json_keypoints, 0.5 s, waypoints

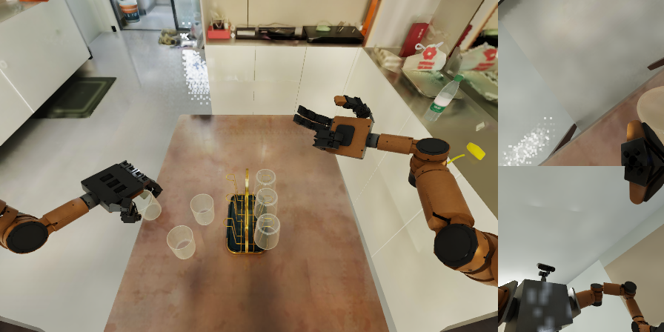R 714 -239 375, -16 61 77, -4 -79 62, 106, tips -93 -59 160, -143 -171 149, -120 -193 145, -37 -90 42, -19 -109 36. L 549 362 80, -10 2 -99, 99 5 -10, 45, tips -88 65 155, -121 144 143, -81 145 147, -37 91 42, -19 109 34. Base. Head 0 49. Camera 99 3 799, 67 -2 -74, -1 -100 2
{"right": {"points": [733.0, -312.3, 282.4, 716.6, -189.1, 336.5, 711.9, -288.3, 414.1], "thumb": [-92.7, -59.1, 160.3], "index": [-143.0, -170.7, 149.4], "middle": [-120.1, -192.9, 145.5], "ring": [-37.5, -90.4, 42.1], "little": [-18.6, -109.0, 35.8]}, "left": {"points": [561.3, 360.2, 199.8, 581.3, 363.9, 77.1, 516.4, 360.3, 83.8], "thumb": [-87.7, 65.1, 155.3], "index": [-121.4, 143.5, 142.7], "middle": [-81.4, 144.7, 146.6], "ring": [-37.1, 90.5, 41.9], "little": [-18.8, 109.2, 33.7]}, "base": [0.0, 0.0, 0.000], "head": [-0.001, 0.849]}

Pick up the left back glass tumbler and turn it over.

{"right": {"points": [733.0, -312.1, 282.1, 716.6, -189.0, 336.4, 711.8, -288.2, 413.8], "thumb": [-92.3, -58.5, 160.6], "index": [-143.0, -170.8, 149.4], "middle": [-120.5, -193.3, 145.2], "ring": [-37.6, -90.6, 41.9], "little": [-18.8, -109.2, 35.6]}, "left": {"points": [561.0, 359.7, 210.9, 578.2, 363.4, 88.5, 519.1, 360.2, 94.6], "thumb": [-87.4, 65.1, 155.3], "index": [-121.5, 143.7, 142.8], "middle": [-81.6, 145.0, 146.8], "little": [-18.6, 109.1, 34.1]}, "head": [0.000, 0.847]}
